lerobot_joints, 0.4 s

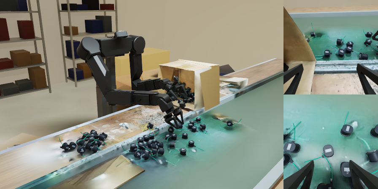R joints -41 -6 32 -56 -15 -16 54, 624 1 57, 63 15 -76, 23 -97 0, 65. L joints -2 -6 1 112 4 0 -42, 445 231 122, 93 1 -36, 0 -100 -2, 99. Camera 1408 -997 700, -70 63 -34, 67 74 0
{"right_j1.pos": -41.0, "right_j2.pos": -5.5, "right_j3.pos": 32.1, "right_j4.pos": -56.5, "right_j5.pos": -15.4, "right_j6.pos": -16.1, "right_j7.pos": 54.4, "right_grip.pos": 65, "left_j1.pos": -1.8, "left_j2.pos": -5.6, "left_j3.pos": 1.4, "left_j4.pos": 112.2, "left_j5.pos": 4.4, "left_j6.pos": 0.2, "left_j7.pos": -41.6, "left_grip.pos": 99}

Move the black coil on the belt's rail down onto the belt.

{"right_j1.pos": -34.4, "right_j2.pos": -0.6, "right_j3.pos": 35.3, "right_j4.pos": -74.9, "right_j5.pos": -12.3, "right_j6.pos": -25.6, "right_j7.pos": 63.5, "right_grip.pos": 66, "left_j1.pos": -1.8, "left_j2.pos": -5.6, "left_j3.pos": 1.4, "left_j4.pos": 112.2, "left_j5.pos": 4.4, "left_j6.pos": 0.2, "left_j7.pos": -41.6, "left_grip.pos": 99}
